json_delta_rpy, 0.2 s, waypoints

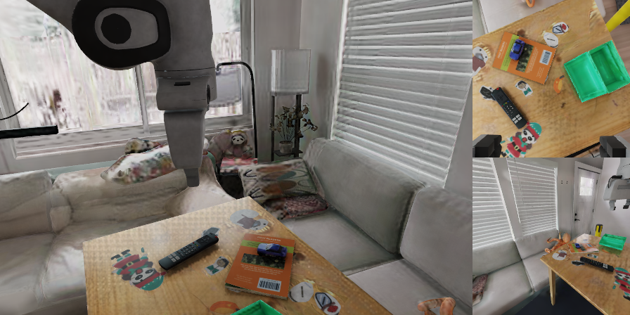R 511 27 285, 3 -1 -100, -26 -96 0, 78. Camera 430 -427 474, 30 89 -36, 95 -33 -2

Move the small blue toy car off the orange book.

{"arm": {"position": {"x": 91.7, "y": 33.5, "z": -77.0}, "rotation": {"roll": 0.3, "pitch": 1.5, "yaw": -7.4}}}
